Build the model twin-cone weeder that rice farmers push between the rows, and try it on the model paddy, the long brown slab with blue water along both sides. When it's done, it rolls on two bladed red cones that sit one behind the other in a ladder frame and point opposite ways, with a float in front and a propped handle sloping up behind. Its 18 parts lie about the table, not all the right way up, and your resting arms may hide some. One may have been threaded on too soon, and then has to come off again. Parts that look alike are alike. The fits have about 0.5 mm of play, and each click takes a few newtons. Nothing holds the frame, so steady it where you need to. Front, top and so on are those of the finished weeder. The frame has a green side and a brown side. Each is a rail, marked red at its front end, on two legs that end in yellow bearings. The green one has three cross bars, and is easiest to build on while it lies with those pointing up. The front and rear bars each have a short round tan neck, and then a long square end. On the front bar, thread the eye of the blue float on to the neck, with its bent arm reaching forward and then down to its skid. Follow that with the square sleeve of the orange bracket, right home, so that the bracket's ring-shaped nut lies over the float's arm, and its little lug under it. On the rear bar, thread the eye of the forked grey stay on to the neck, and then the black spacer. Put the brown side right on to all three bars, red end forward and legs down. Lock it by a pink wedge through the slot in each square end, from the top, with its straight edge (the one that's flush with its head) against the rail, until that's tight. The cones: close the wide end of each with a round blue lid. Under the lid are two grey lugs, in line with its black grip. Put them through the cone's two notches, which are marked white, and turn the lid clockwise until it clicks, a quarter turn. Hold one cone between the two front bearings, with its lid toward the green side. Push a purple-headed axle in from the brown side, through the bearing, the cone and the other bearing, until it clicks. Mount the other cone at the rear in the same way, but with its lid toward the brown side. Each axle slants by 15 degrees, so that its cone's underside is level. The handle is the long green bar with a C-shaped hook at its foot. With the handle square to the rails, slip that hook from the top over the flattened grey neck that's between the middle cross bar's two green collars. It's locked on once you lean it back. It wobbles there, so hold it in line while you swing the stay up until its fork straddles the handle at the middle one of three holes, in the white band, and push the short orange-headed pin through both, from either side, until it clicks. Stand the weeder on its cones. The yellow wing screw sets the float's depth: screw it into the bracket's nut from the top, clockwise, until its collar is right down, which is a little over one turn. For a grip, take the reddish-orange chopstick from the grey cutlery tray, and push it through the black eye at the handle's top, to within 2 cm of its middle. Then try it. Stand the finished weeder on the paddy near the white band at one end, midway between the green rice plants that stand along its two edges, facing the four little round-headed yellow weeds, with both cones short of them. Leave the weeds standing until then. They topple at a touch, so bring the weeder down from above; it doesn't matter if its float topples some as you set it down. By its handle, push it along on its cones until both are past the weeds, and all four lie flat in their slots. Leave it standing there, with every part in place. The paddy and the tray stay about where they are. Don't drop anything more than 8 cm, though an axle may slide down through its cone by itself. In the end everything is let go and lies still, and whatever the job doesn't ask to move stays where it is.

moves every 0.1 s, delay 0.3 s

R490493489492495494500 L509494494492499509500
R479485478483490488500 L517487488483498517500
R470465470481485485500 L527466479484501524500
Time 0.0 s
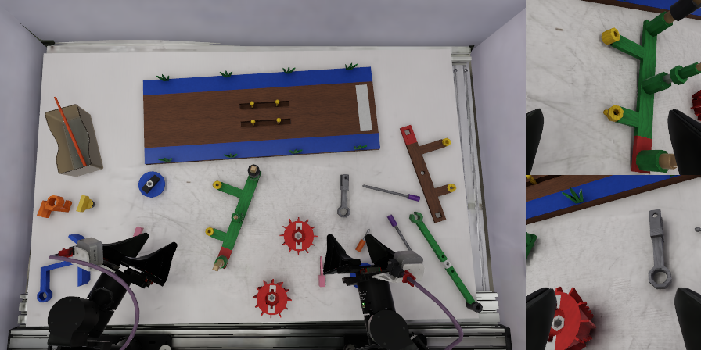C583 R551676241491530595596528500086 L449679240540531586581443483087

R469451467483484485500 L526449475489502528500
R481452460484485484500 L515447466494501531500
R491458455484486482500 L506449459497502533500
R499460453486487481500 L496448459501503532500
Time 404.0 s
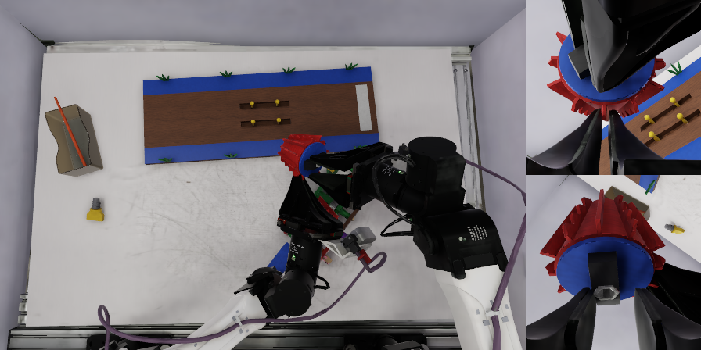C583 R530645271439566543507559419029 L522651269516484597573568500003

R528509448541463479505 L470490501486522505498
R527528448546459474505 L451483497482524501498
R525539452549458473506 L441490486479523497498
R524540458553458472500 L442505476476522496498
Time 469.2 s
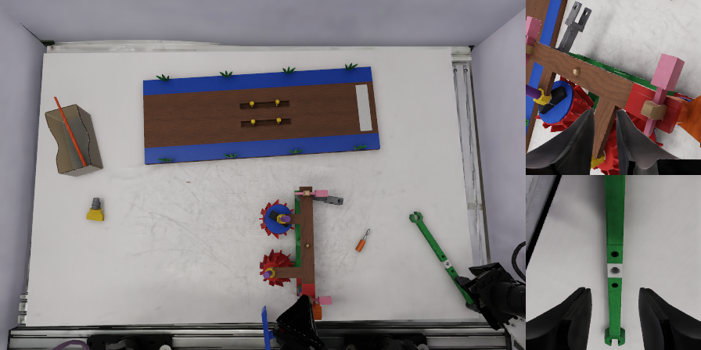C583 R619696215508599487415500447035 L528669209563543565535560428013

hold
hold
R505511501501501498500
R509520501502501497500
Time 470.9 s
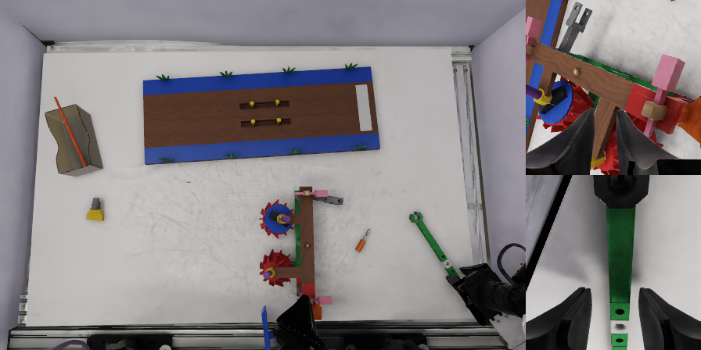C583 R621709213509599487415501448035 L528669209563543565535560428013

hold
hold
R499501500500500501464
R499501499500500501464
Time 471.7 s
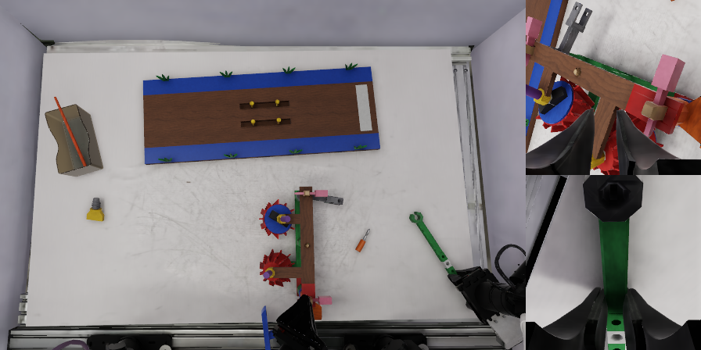C583 R621711212509599487414501448014 L528669209563543565535560428013

R493487497498500502490
R486473495497500504490
R488465498498500502490
R495458504502500498490
R500465507504500496490
R499475506503500497490
R498484505
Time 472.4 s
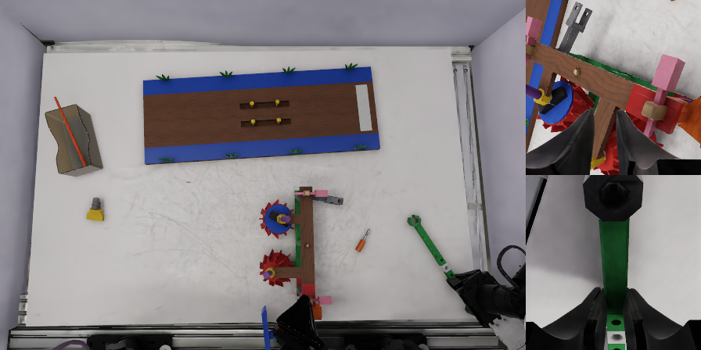C583 R619706211505599484414496448014 L528669209563543565535560428013

R498488505
R500488506502500498490
R501488507503500497490
R502489506503501497490
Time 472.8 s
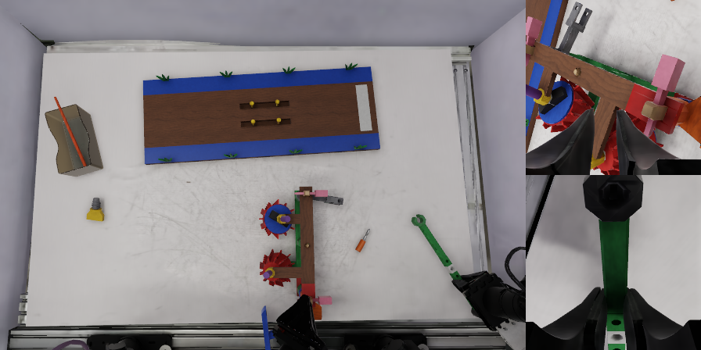C583 R619703210506599484414496448014 L528669209563543565535560428013

R501492504502501498490
R500495502
hold
hold
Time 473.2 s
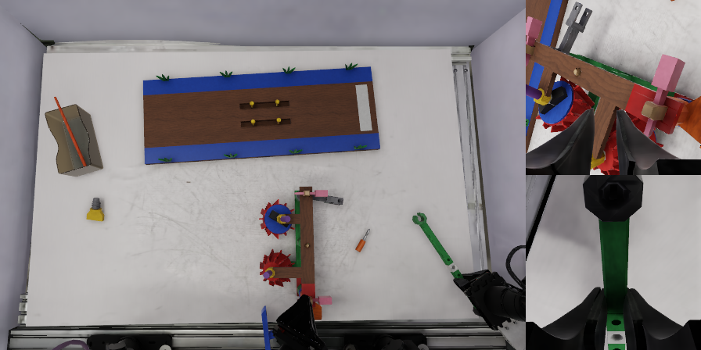C583 R619700212508599486414499448014 L528669209563543565535560428013

hold
hold
R485491514504494503490 L507498501504494498500
R470481528507489506490 L515496501508488496500
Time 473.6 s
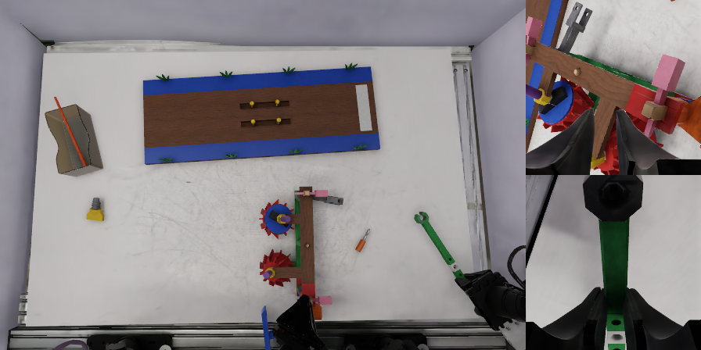C583 R619699212508599486414499449014 L528669209563542565535560428013

R463477535508483506490 L523499498510487496500
R463477535508481505490 L532503495509488496500
R463487528505474504490 L525499498506491495500
R462494525502467503490 L517493502504493494500
R462502525501459500490 L510489504502494493500
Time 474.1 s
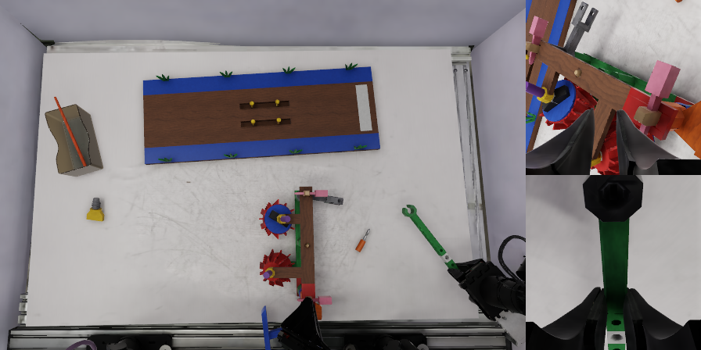C583 R612695220507599492421500438014 L531671208558539571537565434013

R464507526500454498490 L509488504501495494500
R468513523499454497490 L509491503500497495500
R472517521498455496490 L509493502500497495500
R477518517498463496490 L508497502500498496500
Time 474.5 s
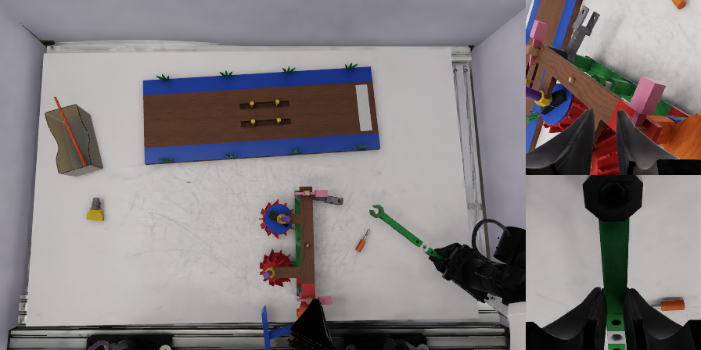C583 R598692228507600498450502414014 L534671207555536576540568439013

R480517514498468495490 L505501501
R483515510498478496490 L503502501
R484514506498485496490
R486514503498491497490 L500498500
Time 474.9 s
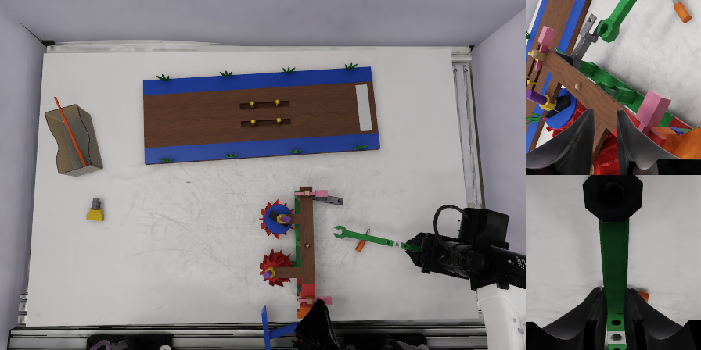C583 R587695233509600500487501401014 L536670208555533577544567440013

R488513501498494497490 L500498500
R494513499498497498490
R499513498497499498490
R503513497497501498490
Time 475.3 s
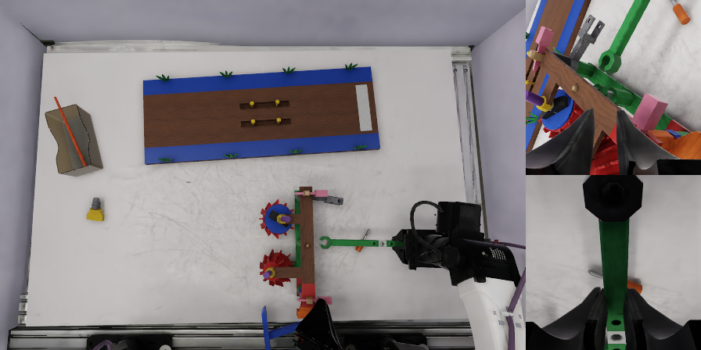C583 R581695235510599502501502400014 L536670208555533577545566440013

R504512497497501498490
R504512497497500498490
R503512497497500498490
R503511498497500499490
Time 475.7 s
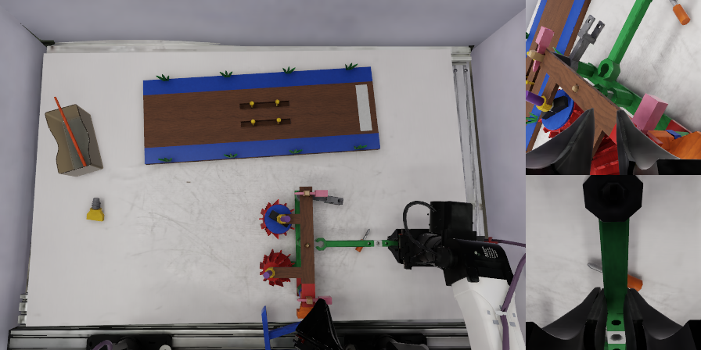C583 R580696235510599502502502400014 L536670208555533577545566440013

R502508499
R502503501
R501501500
hold
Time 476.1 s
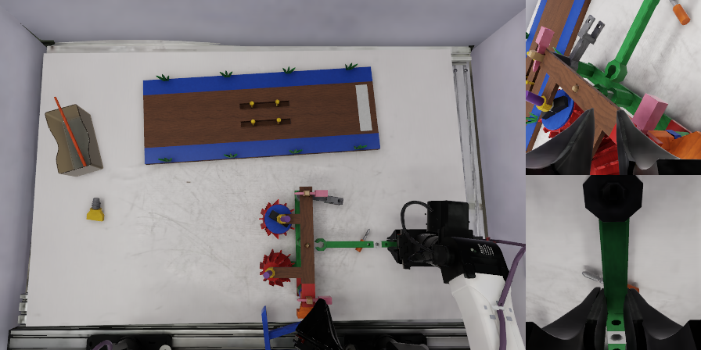C583 R580698234511599500502500400014 L536670208555533577545566440013

hold
hold
hold
R497499500
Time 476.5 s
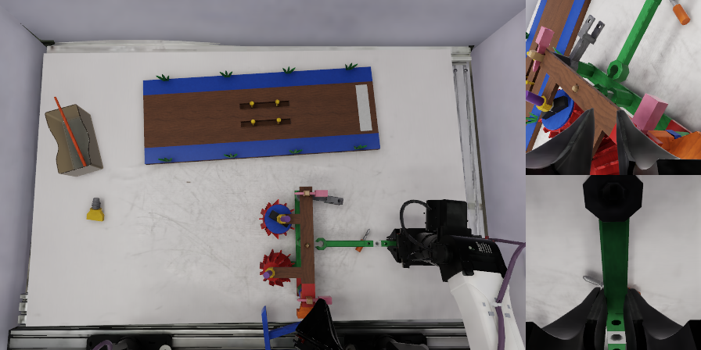C583 R581699234512599500502499400014 L536670208555533577545566440013

R494499500
R493499500
R491499499
R489499499
R491499499
R491499499
R491499498
R492499498
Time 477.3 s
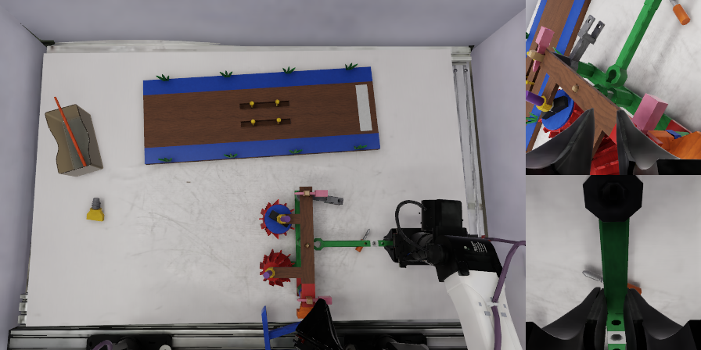C583 R578699234512599500503500400014 L536670208555533577545566440013

R494499498
R496499498
R497499497
R497499497
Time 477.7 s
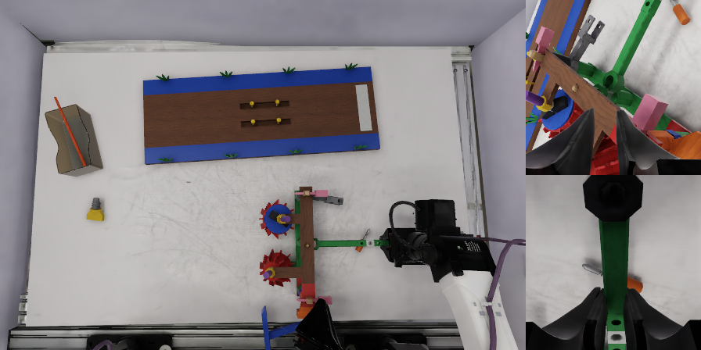C583 R576699235512599500502500400014 L536670208555533577545566440013

R497499497
R498499498
R499498498
R499498498
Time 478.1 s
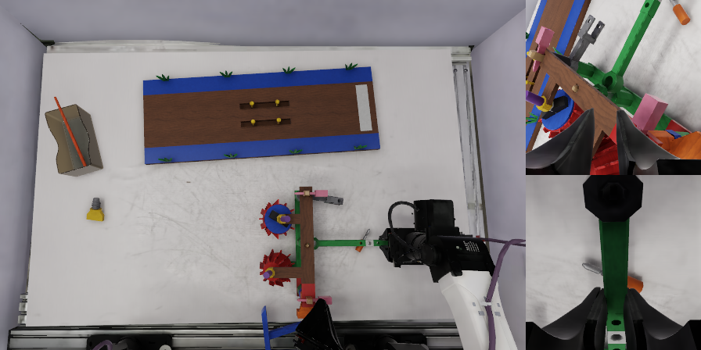C583 R576699235512599500502500400014 L536670208555533577545566440013

R499498499
R500498500
hold
hold
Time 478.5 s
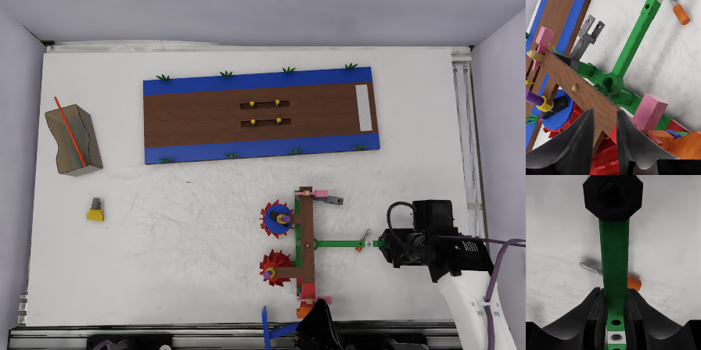C583 R576699234512599499501499400014 L536670208555533577545566440013

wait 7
R498499501
R496499502
R493500502501501500490
R490500502
R490500501
R489500501
R490500501
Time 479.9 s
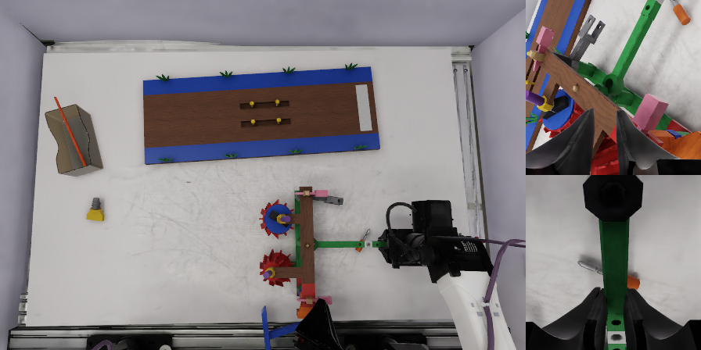C583 R575699234512599499501499400014 L536670208555533577545566440013

R490500500500500500490
R492500500
R495500500
R497500500
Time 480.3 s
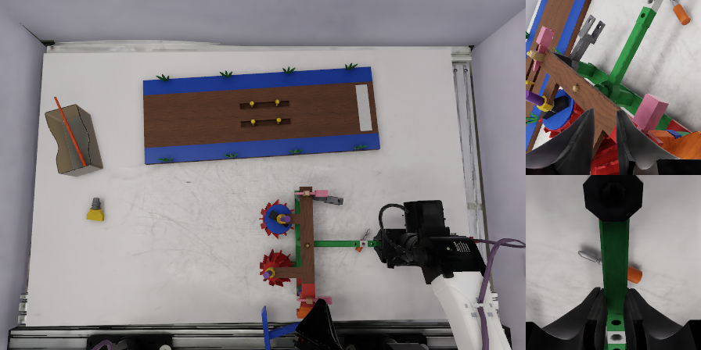C583 R572699234512599500501500400014 L536670208555533577545566440013

hold
hold
hold
hold
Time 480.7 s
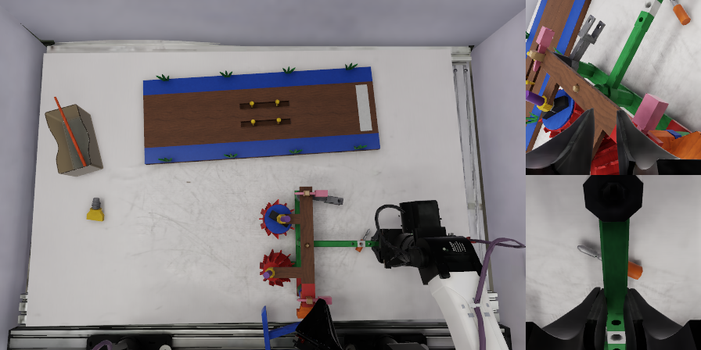C583 R571699234512599500501500400014 L536670208555533577545566440013

hold
hold
hold
R500500509500492500490
R501499517500485500490
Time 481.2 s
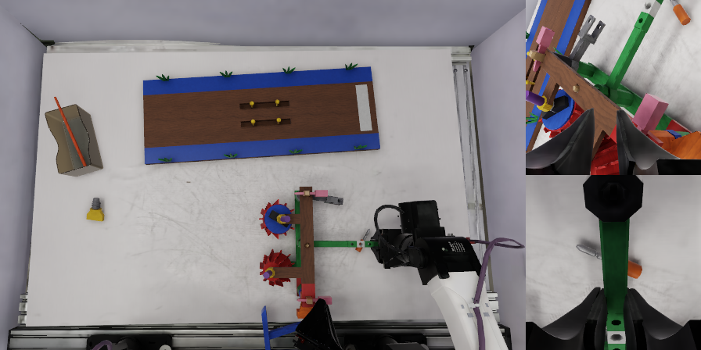C583 R571699234512599500501500400014 L536670208555533577545566440013

R500499525500480500490
R496501529500477501490
R494502529500477501490
R493502529500476501490
R491503529500476502490
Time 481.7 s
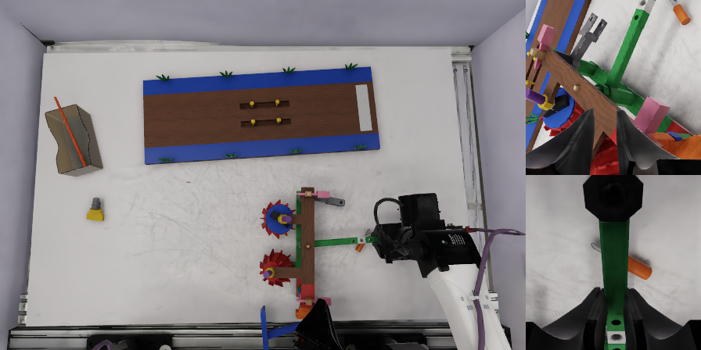C583 R571698239514599501513499401014 L536670208555533577545566440013

R491503529499477502490
R489503529499477502490
R488503528499477502490
R490503519499483502490
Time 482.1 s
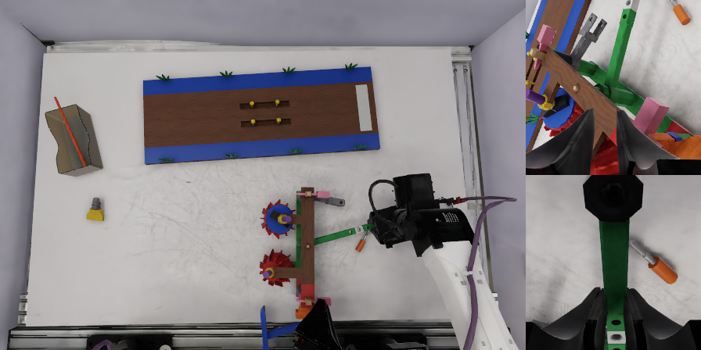C583 R570698247514599504532499405014 L536670208555533577545566440013

R491504516499485503490
R491504514499486503490
R490504515499486503490
R491504512499488503490
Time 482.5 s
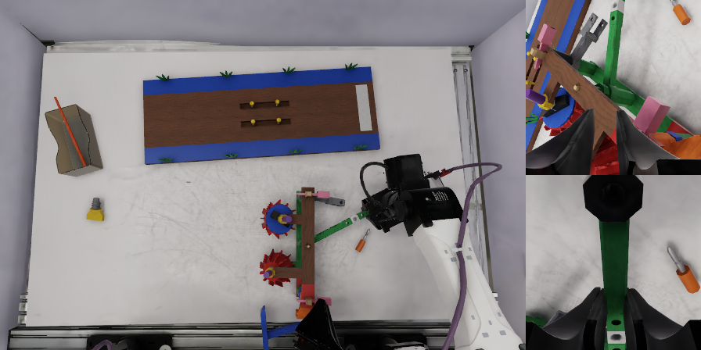C583 R567697254513599507548499412014 L536670208555533577545566440013

R492504509499491503490
R493504508498492503490
R492505510498492503490
R491505510498492503490
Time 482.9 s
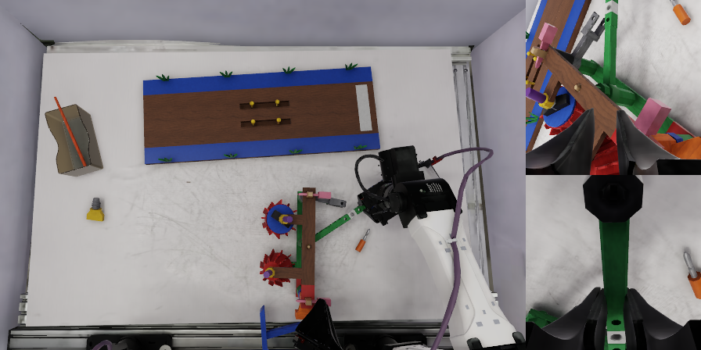C583 R565697257513599508555500417014 L536670208555533577545566440013

R491505510499493503490
R493504508499495503490
R494504506499497503490
R495504505499498503490
